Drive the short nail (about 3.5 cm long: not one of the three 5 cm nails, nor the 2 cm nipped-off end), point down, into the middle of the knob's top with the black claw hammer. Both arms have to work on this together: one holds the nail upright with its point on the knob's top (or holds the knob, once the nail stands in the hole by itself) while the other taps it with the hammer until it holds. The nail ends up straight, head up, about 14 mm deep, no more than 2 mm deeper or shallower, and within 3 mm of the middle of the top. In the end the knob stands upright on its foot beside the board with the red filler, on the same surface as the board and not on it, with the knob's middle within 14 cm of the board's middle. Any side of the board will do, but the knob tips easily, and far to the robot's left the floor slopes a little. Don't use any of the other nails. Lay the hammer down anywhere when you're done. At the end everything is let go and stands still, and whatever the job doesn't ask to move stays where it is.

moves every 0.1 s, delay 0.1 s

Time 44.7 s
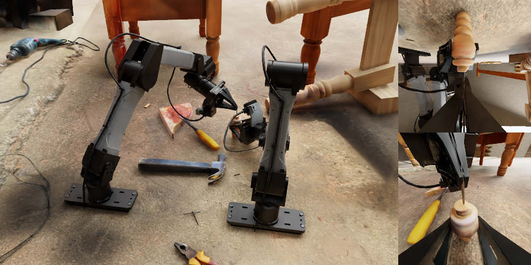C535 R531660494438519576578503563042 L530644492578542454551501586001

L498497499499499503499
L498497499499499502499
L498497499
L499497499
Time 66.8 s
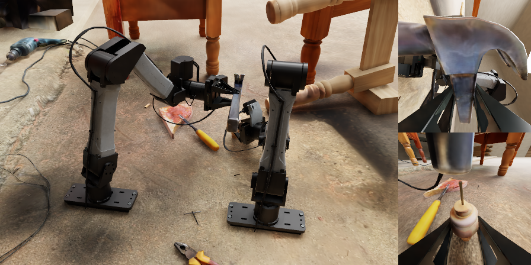C535 R531660494438520576578503563042 L529621473595504469506400507033

L500468500505499495490
L500475500504499496490
L500513500504499496490
L500551500504500496490
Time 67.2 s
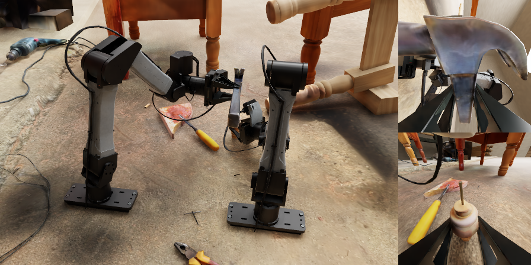C535 R531660494438520576577503563042 L529619474595503470505400506033

L500549500504500497490
L500535500
R500497500 L499491499
R500497500 L500472500497499502490
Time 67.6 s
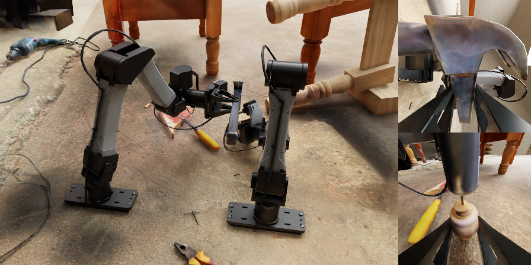C535 R531661494438521576578504563042 L529630473595501469501400499033

R499497500 L500473500497499502490
R499497500 L500475501
R500498501 L501478502
L502480502
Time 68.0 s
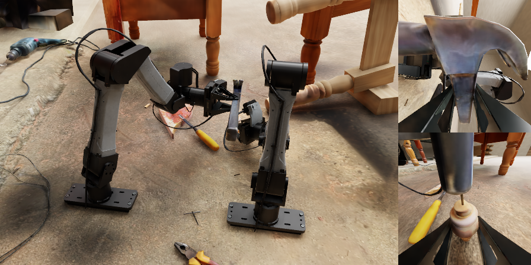C535 R531660494437520575577504563042 L528629473595503469505400504033

L502479502502499497490
L502479502502499497490
L502480502503500497490
L501483501503500497490
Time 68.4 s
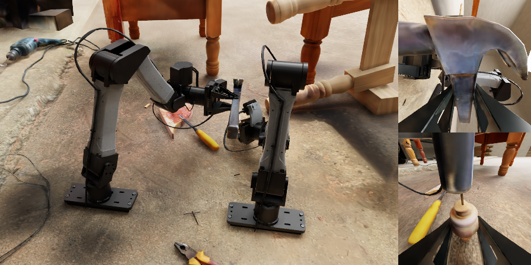C535 R531660494437519575577503563042 L529627473595503470505400505033

L501488500503500498490
L500496499
hold
L500503500
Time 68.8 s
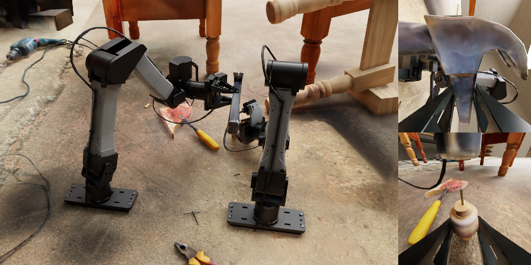C535 R531660494437519575577503563042 L529623473595502470503400503033

L500503500
L500502500
L500502500
L500502500
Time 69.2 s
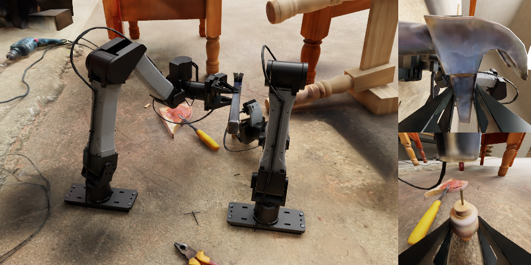C535 R531660494437519575577503563042 L529623473595502470503400503033

hold
L500502500
hold
hold
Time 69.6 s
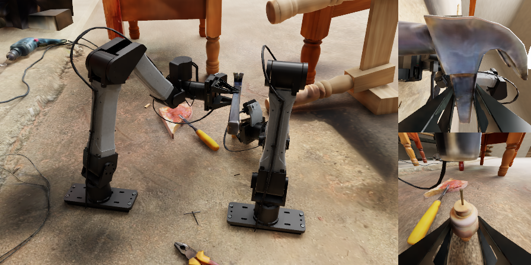C535 R531660494438520576577503563042 L529623474595502470503400502033

L493494503
L487486505
L475472508
L465458511
L457450510502501498490
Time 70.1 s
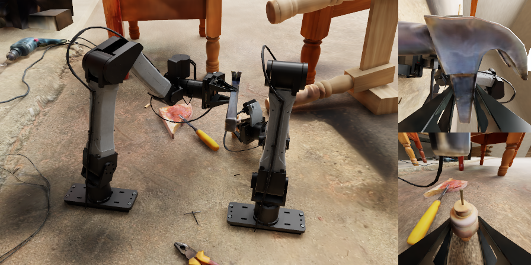C535 R531660494438520576578503563042 L524619476596503471504400504033

L455451506502502498490
L459478482495497507490
L463504461488491515490
L468531444485487524490
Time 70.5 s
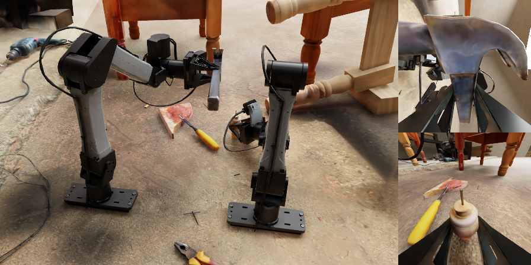C535 R531660494438520576578503563042 L511604475598503478503400500033

L472551439483486531490
R500490500 L477566447486487540490
R500481500 L475576455489487548490
R498470502 L472579467494491553490
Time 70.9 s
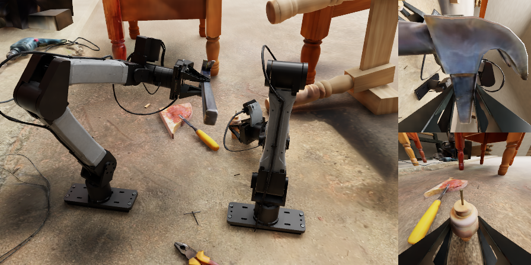C535 R531659494438520575578504563042 L504612456595528489529405508033

R495465504 L470572475498495555490
R480473514499499501490 L470558487503502554490
R465482523498497502490 L471551495505507552490
R454492530496497502490 L471550502504513551490
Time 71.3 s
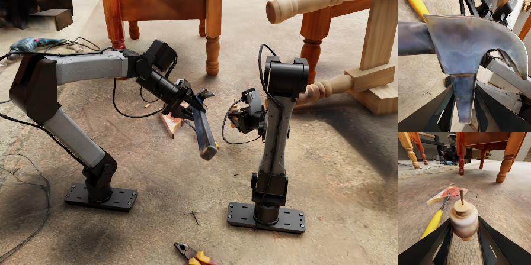C535 R525648498436518574576499565042 L499629451570572493572431506033

R454497534496498502490 L468551504502516551490
R456503537495500502490 L467547503500521550490
R457505538495500503490 L466543501498523549490
R460502539495498503490 L465538498496524546490
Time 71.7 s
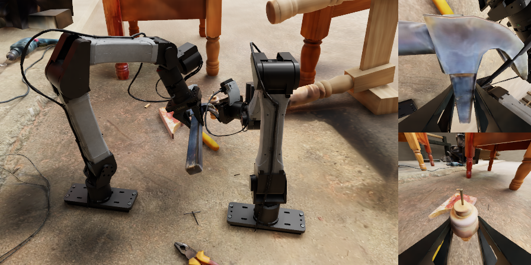C535 R508646508430519569571501571042 L495642456531594490594468486033

R464499540495496503490 L463536495494523543490
R485505530495495503490 L462537491493515533490
R503514517495494502490 L462538489492508525490
R508523504494496502490 L465534486492502519490
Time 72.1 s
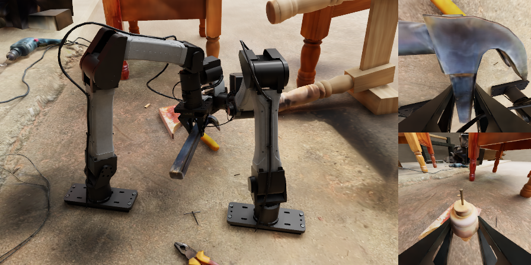C535 R500646518427518566567502574042 L493651460507599490594490467033

R506523500495497502490 L468535484492499517490
R498515499498497501490 L471531484491498516490
R495508499500497501490 L472526484491497515490
R495503499502497501490 L472519484491497515490
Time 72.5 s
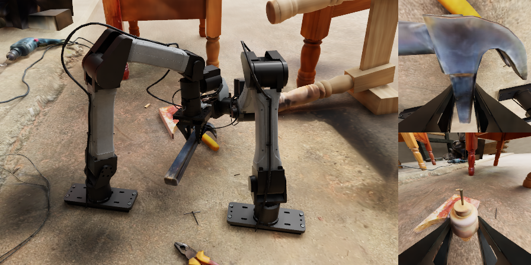C535 R503652519427522565567507574042 L492657460505599490593492465033

R496501500502497501490 L472516483491497515490
R496501500502497501490 L470514482490497516490
R496501500502497501490 L469514481490497516490
R496501500502498501490 L469514481490497516490
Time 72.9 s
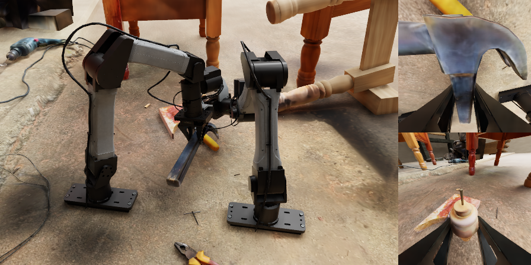C535 R503653518426521564567507574042 L493657461507599491593491465033

R497499501 L469514481490497517490
R498497501 L470512482490497516490
R498497501 L474507484492497513490
R498498501 L480501487494498509490
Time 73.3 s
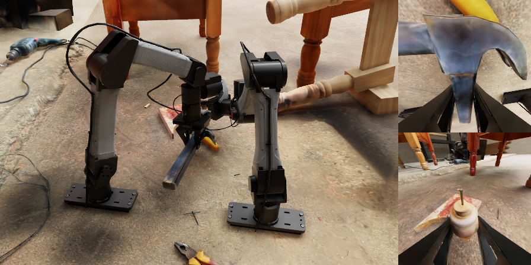C535 R502653518425520563566506575042 L489661458499599486594497466033

L485497490496498507490
L490496493497499505490
L492497495498499503490
L496497497
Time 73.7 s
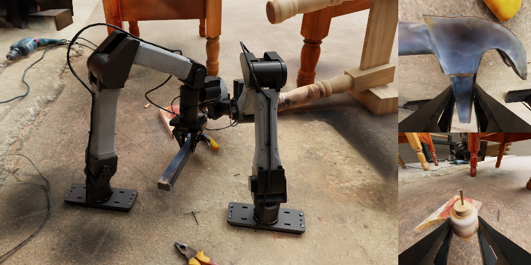C535 R502652519425520563565506576042 L486661456494598483595501468033

L498498499
hold
hold
hold
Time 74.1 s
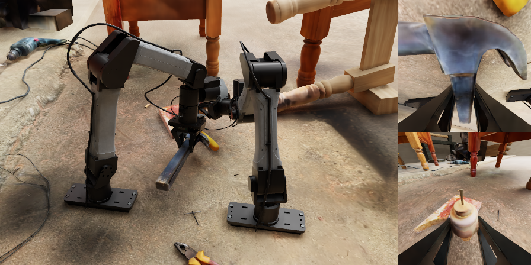C535 R502652519425520563565506576042 L485661455493598482595501468033

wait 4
R501504500 L501504500
R501507500 L501510500
R501512500 L501520500
R501514501 L502528501
R501514501 L504528502
R501512500 L505527504
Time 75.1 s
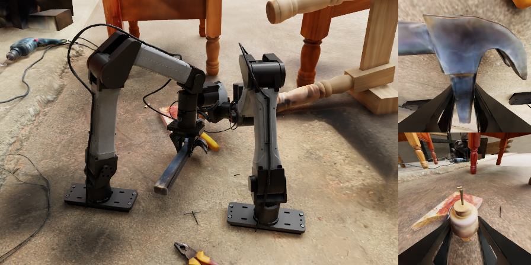C535 R502658519425521563565508575042 L484666454492598482595501468033

R501507500 L506524504
R501503500 L505523504
R501502500 L504520503
R501502500 L503518502
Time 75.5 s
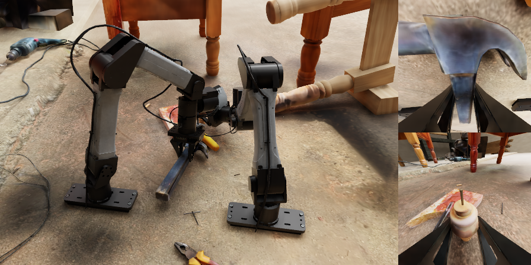C535 R502660519425521563565507575042 L485670455494598483595500468033

R501502500 L503515502
L502513501
L502512501
L501511500
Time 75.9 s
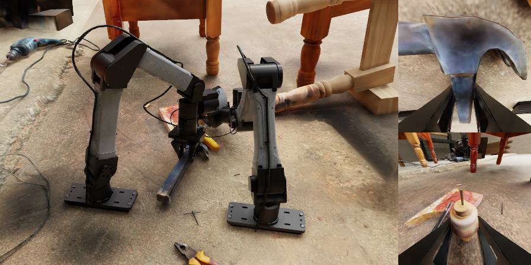C535 R502661519425520563565507575042 L485672455494598483595500468033

L501511500
L500511500
L500509500
L500505500
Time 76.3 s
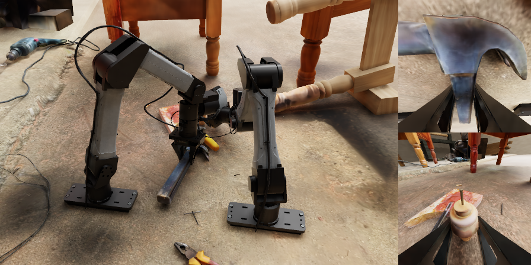C535 R502661519425520563565506576042 L485673455494598483595500468033

R501501499 L500504500
R501502499 L500504500
R501502499 L500504500
R501502498 L500504500
R501502499 L500504500
R501502498 L500504500
R501502498 L500504500
R500501498 L500504500
L500503500
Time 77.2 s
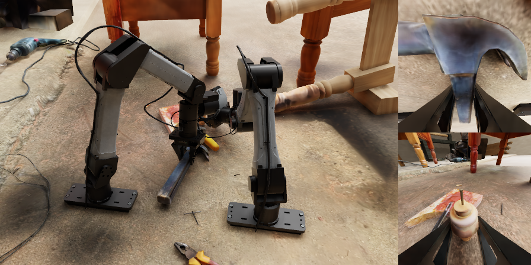C535 R502661519425520563565506576042 L485673455494598482595500468033

L500503500
L500503500
R500500500500501500540 L500503500500501501525
R500500500499501500540 L500503501500500501525
R501500500499501500540 L500503501500500501522
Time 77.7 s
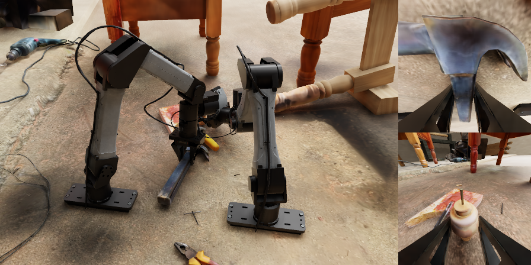C535 R502661518425520563565506575079 L485675455493598482595500468056

R501499501500500500515 L499497500
R500499501500500500510 L499495500
L499495500
L499495500
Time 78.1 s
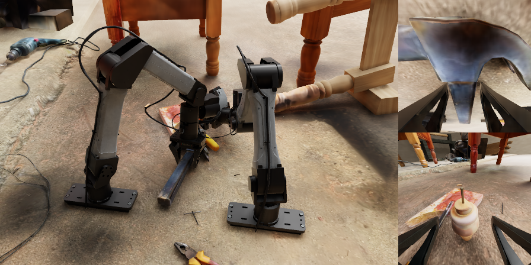C535 R502661518425520563565507575093 L485676455493598482595501468057

L499495500
L499495500
R500493501 L499490499
R500488501 L500485499
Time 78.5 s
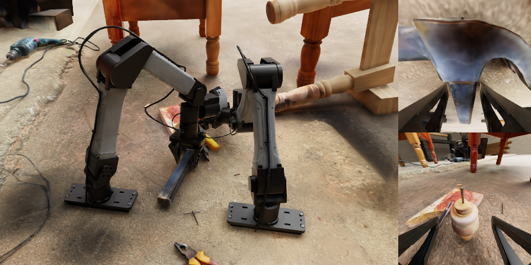C535 R502661518425520563565507575093 L485675455492598482595501468057

R500476501 L501478500
R501464501 L502473501
R503452499 L502463501
R505449497 L500457499
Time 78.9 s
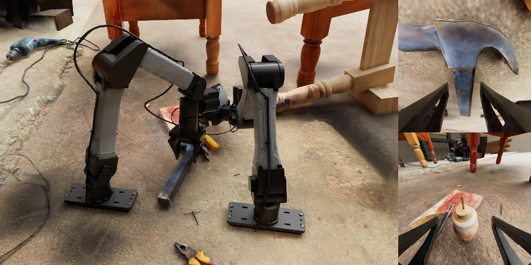C535 R502654518425520563566507575093 L485668456493598483595501468057

R507455493 L499457498
R510461491 L497461497
R509473491 L495472496
R506481492 L495480496
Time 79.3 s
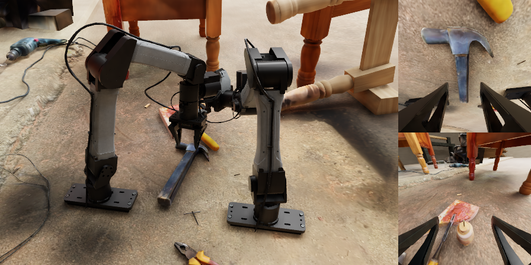C535 R505641517426519565567506574093 L486656456495598484595500468057

R501491493 L496489497
R499494495 L499493498
R499493496 L501495499
R499491497502498499500 L502495500
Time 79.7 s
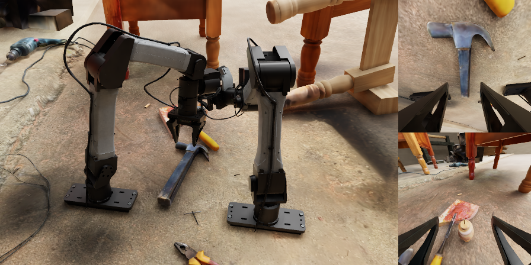C535 R506641516426521564567509574093 L485654455492598482595502468057

R499490498503498499500 L502496501
R499489498504498499500 L503496502
R499490499504498500500 L503496501
R499493499503498500500 L502497501
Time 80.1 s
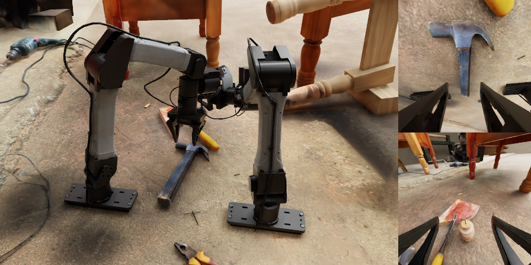C535 R506640515426521564566508575093 L485653456493598482595501468057

R500496500
R500497501
R500497501
R500498501
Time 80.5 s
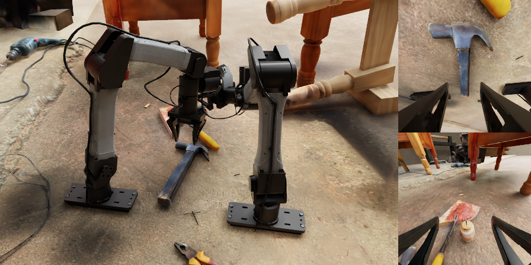C535 R505639515425520563565507576093 L485653456493598482595501468057

R500498501
R500498501
R500498501
R500498501
R500498501
R500498501
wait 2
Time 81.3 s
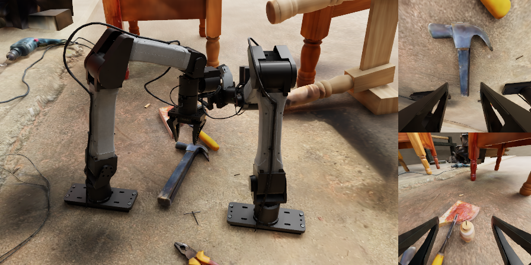C535 R505639515425520563565507576093 L485653456493598482595501468057

hold
hold
hold
hold
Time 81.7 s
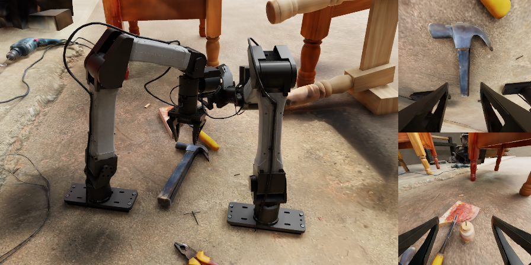C535 R505639515425520563565506576093 L485653456493598482595501468057

hold
hold
hold
hold
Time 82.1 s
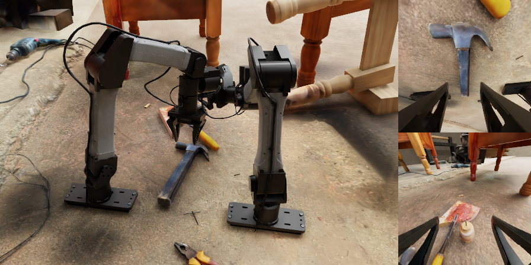C535 R505639515425520563565506576093 L485653456493598482595501468057

hold
hold
hold
hold
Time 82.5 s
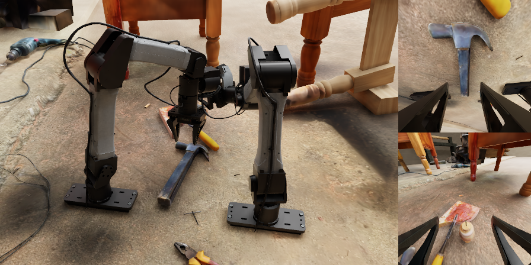C535 R505639515425520563565506576093 L485653456493598482595501468057

done
